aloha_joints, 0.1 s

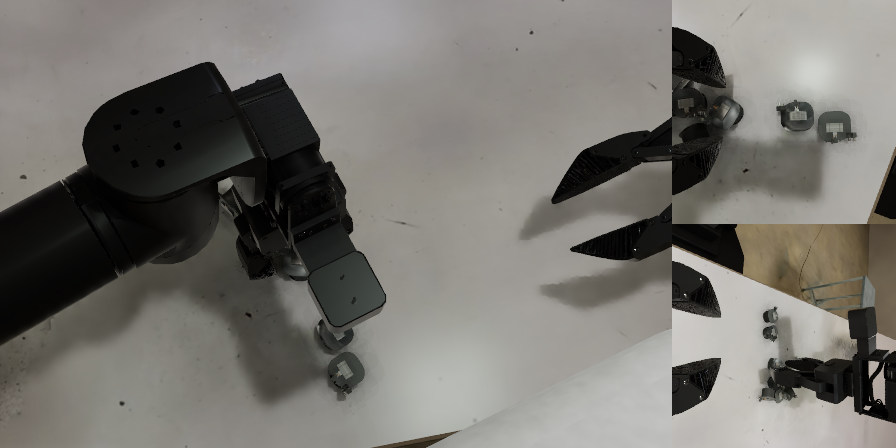R joints -25 -77 46 -107 -38 -4 61, 335 -191 148, -7 81 -58, 100 9 0, 41. L joints -61 31 -82 -96 -29 -7 -85, 382 45 33, -5 0 -100, -28 96 2, 50. Camera 149 51 827, 31 -6 -95, -19 -98 0
[-1.063, 0.546, -1.436, -1.684, -0.498, -0.124, -1.482, 0.54, -0.442, -1.340, 0.808, -1.875, -0.661, -0.077, 1.068, 0.45]

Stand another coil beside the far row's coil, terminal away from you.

[-1.054, 0.540, -1.446, -1.671, -0.508, -0.130, -1.467, 0.55, -0.442, -1.340, 0.808, -1.875, -0.661, -0.077, 1.068, 0.45]
